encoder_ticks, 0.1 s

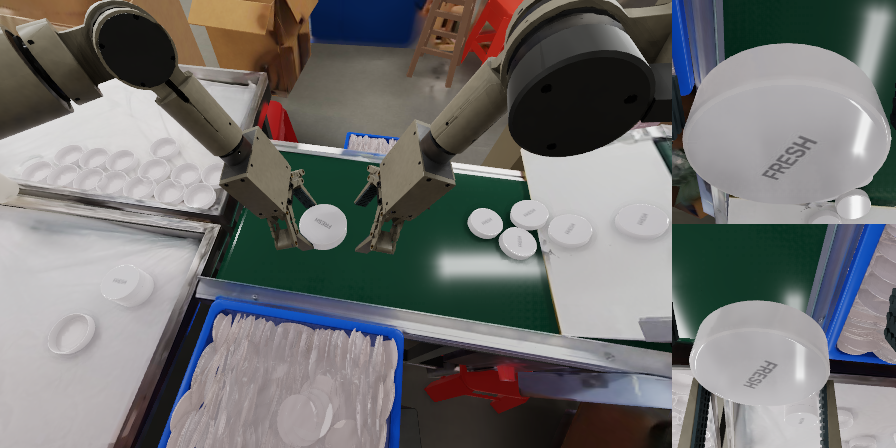R joints 35 96 162 70 110 -54 -19, 526 -38 236, 1 37 -93, -100 2 0, 75. L joints -42 94 11 -50 57 -72 41, 541 45 212, -2 -39 -92, 100 -2 -2, 73. Base. Head 0 60. Camera 302 -1 637, 50 0 -87, 0 -100 0
2451,3139,3889,2846,3304,1435,1833,75,1572,3117,2178,1481,2693,1225,2514,73,0,0,2048,2048,2734

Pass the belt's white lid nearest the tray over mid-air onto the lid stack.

2451,3139,3889,2846,3304,1435,1833,75,1591,3043,2178,1443,2708,1237,2536,56,0,0,2048,2048,2732
